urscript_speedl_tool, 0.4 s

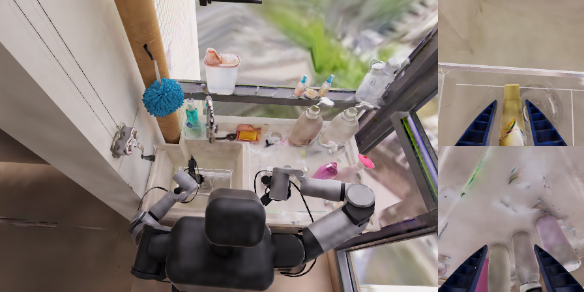R 313 1086 399, 22 94 24, -66 -4 75, 66. L -119 1302 545, 10 88 47, 99 -13 2, 40. Camera 1187, 1 86 51, 100 -2 0

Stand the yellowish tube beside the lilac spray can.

speedl(in_tool([0.000, 0.000, 0.000, 0.00, 0.00, 0.00]), a=5) # right
rq_move(88) # right
speedl(in_tool([0.000, -0.001, 0.011, 0.00, 0.00, 0.00]), a=5) # left
rq_move(155) # left
